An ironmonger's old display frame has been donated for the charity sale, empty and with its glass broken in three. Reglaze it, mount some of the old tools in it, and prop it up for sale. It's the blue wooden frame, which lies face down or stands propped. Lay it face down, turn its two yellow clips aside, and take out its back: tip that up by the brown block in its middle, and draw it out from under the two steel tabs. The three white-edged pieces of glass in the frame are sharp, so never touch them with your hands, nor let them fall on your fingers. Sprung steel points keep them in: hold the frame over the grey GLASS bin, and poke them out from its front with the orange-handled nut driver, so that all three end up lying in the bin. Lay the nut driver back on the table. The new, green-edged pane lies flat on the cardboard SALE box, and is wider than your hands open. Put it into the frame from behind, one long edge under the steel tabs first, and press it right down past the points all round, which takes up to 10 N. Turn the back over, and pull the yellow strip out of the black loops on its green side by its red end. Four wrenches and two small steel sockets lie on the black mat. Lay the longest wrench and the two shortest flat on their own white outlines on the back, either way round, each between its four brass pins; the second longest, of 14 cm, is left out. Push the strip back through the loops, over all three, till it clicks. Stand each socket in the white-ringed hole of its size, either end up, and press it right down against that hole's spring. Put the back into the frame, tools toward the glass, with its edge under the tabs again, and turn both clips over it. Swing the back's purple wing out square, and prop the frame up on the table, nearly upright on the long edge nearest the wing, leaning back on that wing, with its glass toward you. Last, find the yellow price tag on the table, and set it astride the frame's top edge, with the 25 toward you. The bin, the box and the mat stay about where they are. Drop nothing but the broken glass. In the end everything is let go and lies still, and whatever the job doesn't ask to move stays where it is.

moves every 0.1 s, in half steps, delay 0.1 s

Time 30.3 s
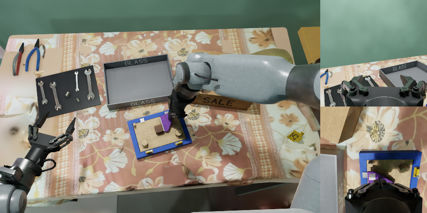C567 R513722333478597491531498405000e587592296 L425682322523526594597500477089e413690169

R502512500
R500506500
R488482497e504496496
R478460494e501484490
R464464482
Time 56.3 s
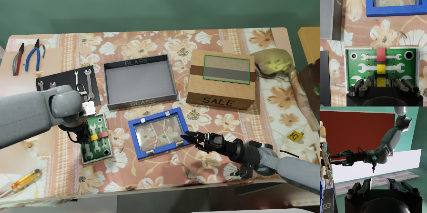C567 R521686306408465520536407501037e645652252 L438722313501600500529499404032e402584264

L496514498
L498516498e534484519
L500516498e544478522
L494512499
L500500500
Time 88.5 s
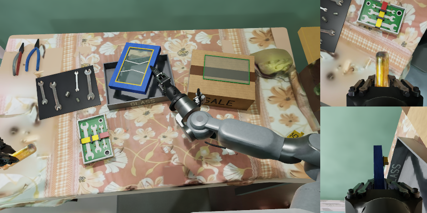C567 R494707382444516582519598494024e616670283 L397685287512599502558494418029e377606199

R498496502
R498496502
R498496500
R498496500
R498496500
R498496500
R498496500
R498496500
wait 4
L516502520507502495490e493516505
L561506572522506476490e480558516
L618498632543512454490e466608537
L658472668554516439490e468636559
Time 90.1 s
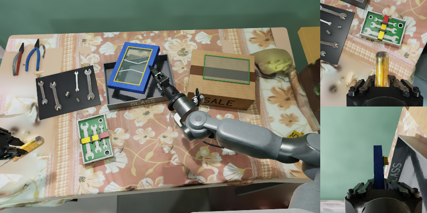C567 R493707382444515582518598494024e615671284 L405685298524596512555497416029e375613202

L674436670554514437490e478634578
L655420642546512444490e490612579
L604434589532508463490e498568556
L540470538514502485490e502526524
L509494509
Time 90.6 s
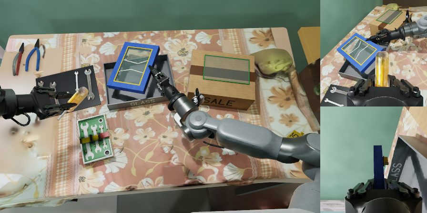C567 R493707382444515582518598494024e615671284 L439672330563567539547507412029e371639217

hold
hold
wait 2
L509502511502502496490e501508508
L534508540509502487490e503528526
L567512577519502474490e507550547
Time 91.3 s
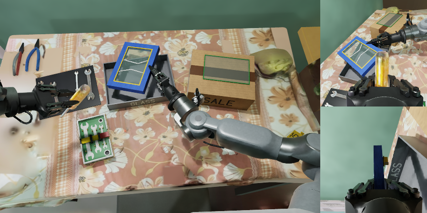C567 R493707382444515582518598494024e615671284 L441671333565564541547508412029e371641220

L596514602524502460490e513566568
L615512616525498452490e524576581
L623506619523492448490e532576588
L620502610519488450490e540570586
L603500595512486455490e541558578
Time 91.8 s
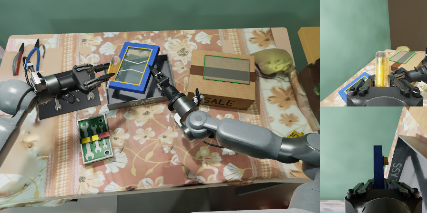C567 R493707382444515582518598494024e615671284 L468672360581524554554508416029e376657237

L580500570508488465490e536542562
L546502543504492480490e524524539
L516502518501496492490e511510515
L502498504
hold
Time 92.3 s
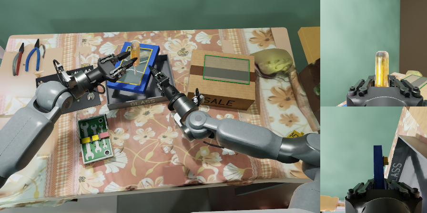C567 R493707382444515582518598494024e615671284 L482672373579504561561499421029e383666249

hold
hold
L502520498
L504542498
L506552499
L504546498
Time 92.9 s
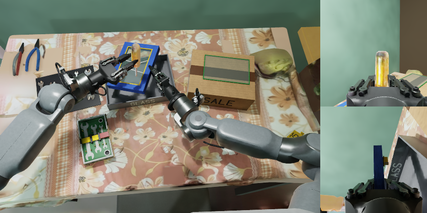C567 R493707382444515582518598494024e615671284 L482676373579503561561500421029e383667248

L504540498
L504540500
L500498504
L493458507
L494434523
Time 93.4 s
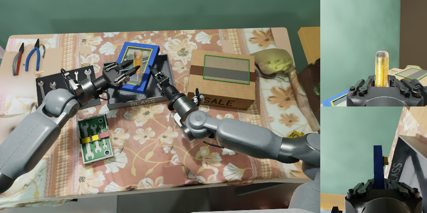C567 R493707382444515582518598494024e615671284 L483682373579504561561499421029e385669249

L500438536
L503466526
L499486512
hold
hold
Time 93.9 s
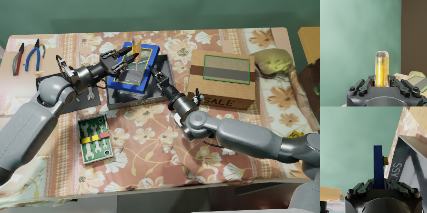C567 R493707382444515582518598494024e615671284 L483673378579503561561499421029e385667253

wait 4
R494502481e500504498
R485502448e503508492
R480504434e505508490
R488510455e505504494
R501510488
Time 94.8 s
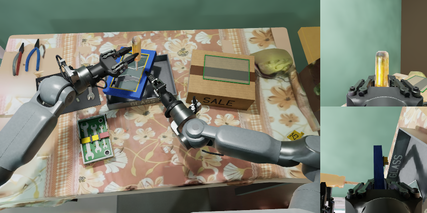C567 R490706374444514581518598495024e616672283 L483673378579503561561499421029e385667253

R508508501
R506506501
R506506501
R506506501
R506506501
R506506501
R506506501
R504506500
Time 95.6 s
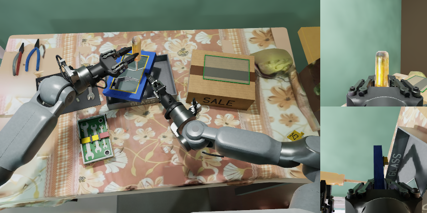C567 R490706374444515581518598495024e616672283 L483673378579503561561499421029e386667253

R502504500
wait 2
L502516498
L502534498
L504544496
L504542496
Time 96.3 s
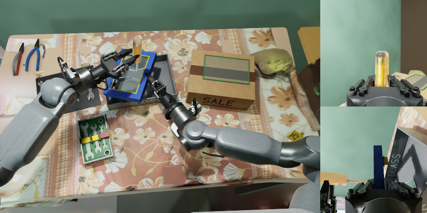C567 R490707374444515582518598494024e616672283 L483676378579503561561500421029e386668253

R498494500 L506542497
R498494500 L506542499
R498496500 L498498504
R500496500 L491458507
R500496500 L492434523
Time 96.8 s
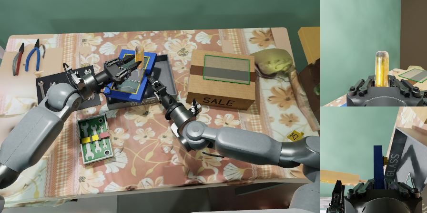C567 R491707374444515582518598494024e616672283 L484682378579504561561499421029e387670253

L500438536
L501466528
L497486512
L496502502
hold
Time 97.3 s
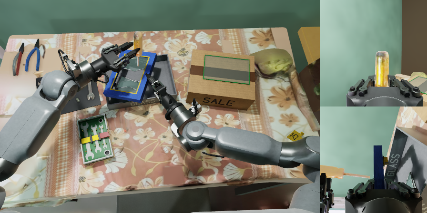C567 R490707373444515582518598494024e616672282 L484673383579503561561500421029e388668257

hold
R494500481e500504498
R485500448e498508496
R478506434e499510494
R482512454e498506496
R494510483
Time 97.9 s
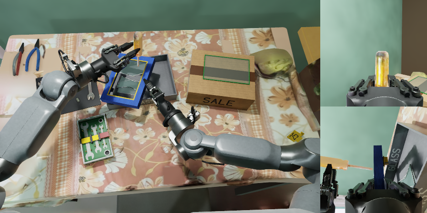C567 R488706366444514582518598495024e616673282 L484673383579503561561499421029e388668257

R498506496
R498506496
R498506496
R498506498
hold
hold
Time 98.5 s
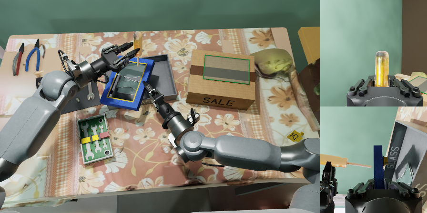C567 R488707365444515582518598495024e616673282 L484673383579503561561499421029e388669257

hold
L504516500
L508534501
L510546501
L510544499
R498496500 L508544499
R498492500 L510546497
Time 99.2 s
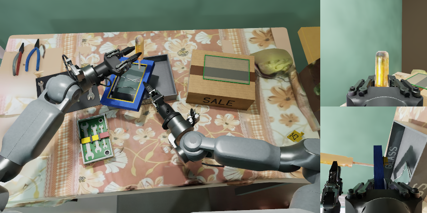C567 R488708365444516582519598494024e616673282 L485680382579503561561500421029e389670257

R500496500 L494484501
L480428504
L461392504
L456396500
L450408497
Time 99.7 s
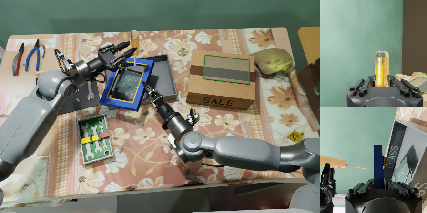C567 R488707364444515581518598494024e616673282 L480670383579504561561499421029e387667256

L450404499
L472440499
L492476501
L502504498
L502502498
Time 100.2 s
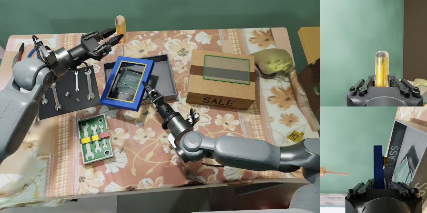C567 R488707364444515581518598494024e616673282 L472656383579503561561500421029e383661254

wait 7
L500506496499502506490e498494500
L496522481500506518490e491482493
L484544462501510532490e480462482
L461570444497512548490e469446469
L433596429492514560490e466434456
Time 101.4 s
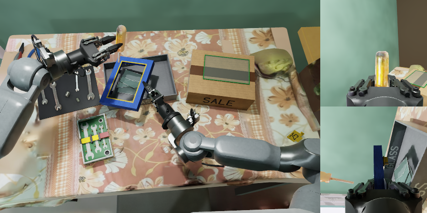C567 R488707364444515582518598494024e616673282 L470663377581518556556509417029e381656251

L396610413487512567490e464430440
L357622398481508570490e465430424
L325624376475504570490e469436409
L303620356467498567490e476446397
L297608339462490561490e483462390
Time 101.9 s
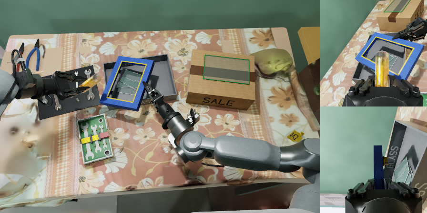C567 R488707364444515582518598494024e616673282 L435694350557571542538523410029e373640233

L308594324461486550490e491478387
L333584317460484540490e499496387
L365574320461482530490e506510396
L404564334466484523490e511522409
L438556355470484515490e516530421
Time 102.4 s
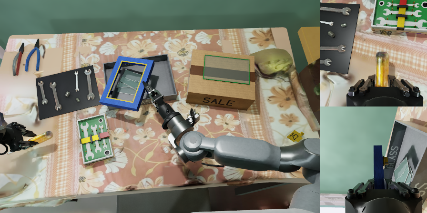C567 R488707364444515582518598494024e616673282 L391717305519597515543506410029e372637207

L465546384477486508490e516530437
L484534418483490504490e512526455
L493520451490496503490e509516475
L500506482e503506490
hold
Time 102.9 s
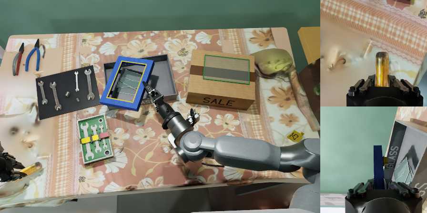C567 R488707364444515582518598494024e616673282 L384726282512599500551494414029e374642195

hold
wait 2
L500506502
L500512502
L500516500
L498514500
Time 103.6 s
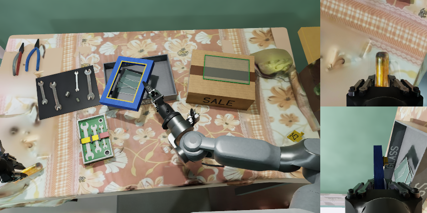C567 R488707364444515582518598494024e616673282 L384727282512599500551494414029e374642195

L498514500
L498516500e497480506
L498518500e495478506
L496516500
L498508500
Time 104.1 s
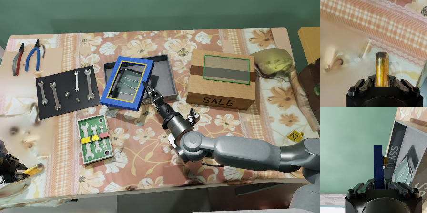C567 R488707364444515582518598494024e616673282 L384730282512599500551494414029e374640195

L500500500
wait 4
L500502500500500500518
L500502500500500500518
L500500500500500500516
L500500500500500500505
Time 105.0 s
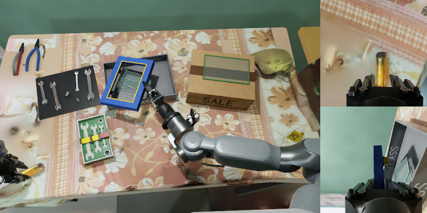C567 R488707364444515582518598494024e616673282 L384730282512599500551494414043e374640196

hold
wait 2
L500476500
L500450500
L500416504
L500396504
